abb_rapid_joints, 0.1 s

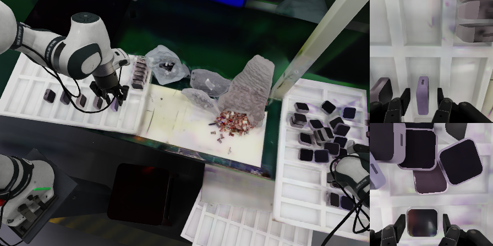R joints -10 36 -1 -110 1 147 -33, 621 -495 21, 2 1 -100, 37 -93 0, 61. L joints -11 11 7 -146 -14 143 -18, 391 345 45, -22 -11 -97, 45 -89 0, 46. Camera 245 -95 853, 27 20 -94, 58 -81 0
T_ROB_R: MoveAbsJ [-9.6,36.0,-0.5,-109.6,1.4,146.7,-33.2], vmax, fine, tool0;
T_ROB_R: g_MoveTo 60.8;
T_ROB_L: MoveAbsJ [-10.6,11.0,7.1,-145.6,-14.3,143.1,-18.1], vmax, fine, tool0;
T_ROB_L: g_MoveTo 45.7;

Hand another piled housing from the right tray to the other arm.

T_ROB_R: MoveAbsJ [-10.0,36.3,-0.1,-109.4,1.8,146.6,-33.9], vmax, fine, tool0;
T_ROB_R: g_MoveTo 60.7;
T_ROB_L: g_MoveTo 45.9;
